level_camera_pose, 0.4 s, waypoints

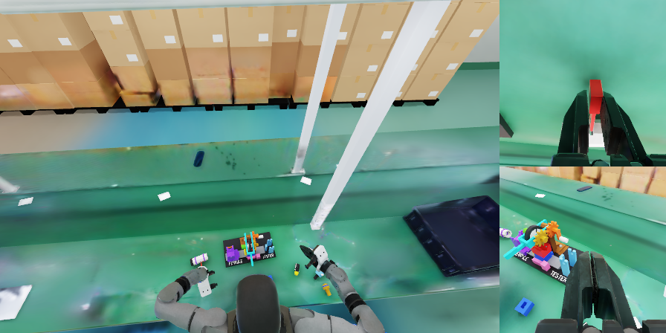R 218 900 323, -62 25 75, 77 1 64, 0. L -243 1113 270, -11 96 26, -93 0 -36, 9. Camera 1129, -1 75 66, 100 1 0
R555725331438525575577501564000 L439778317489596526407500464009

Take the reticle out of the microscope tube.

R555725331438525575577500564000 L440778314490596526406500465000
